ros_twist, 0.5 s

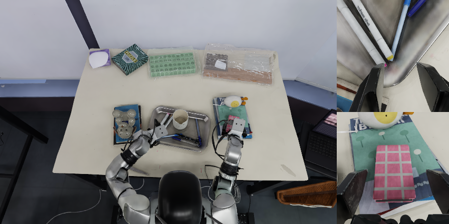R 395 -264 81, 81 -24 -54, -28 -96 1, 74. L 336 107 55, 31 -31 -90, -89 -44 -15, 39. Camera -29 23 1052, 45 3 -89, 2 -100 -2

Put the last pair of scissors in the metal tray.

right_twist: {linear: {x: 0.000, y: 0.000, z: 0.000}, angular: {x: 0.00, y: 0.00, z: 0.00}}
right_gripper: {position: 0.074}
left_twist: {linear: {x: -0.076, y: 0.093, z: -0.008}, angular: {x: 0.37, y: 0.07, z: -0.56}}
left_gripper: {position: 0.040}
